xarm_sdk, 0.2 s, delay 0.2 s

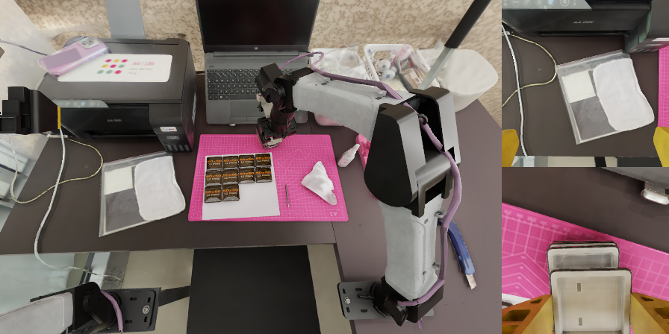R 444 -91 49, 22 4 -97, 30 -95 3, 48. L 285 358 313, 47 2 -88, 2 -100 -1, 94. Camera 56 0 562, 48 -3 -88, -3 -100 2
right.set_servo_cartesian([443.7, -91.4, 49.1, 178.1, -13.0, 18.0])
right.set_gripper_position(434)
left.set_servo_cartesian([285.2, 357.6, 312.6, -179.2, -28.0, 0.6])
left.set_gripper_position(848)

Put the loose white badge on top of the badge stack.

right.set_servo_cartesian([448.9, -84.4, 54.8, 179.3, -14.5, 18.2])
right.set_gripper_position(410)
left.set_servo_cartesian([285.2, 357.5, 312.6, -179.2, -28.0, 0.6])
left.set_gripper_position(850)
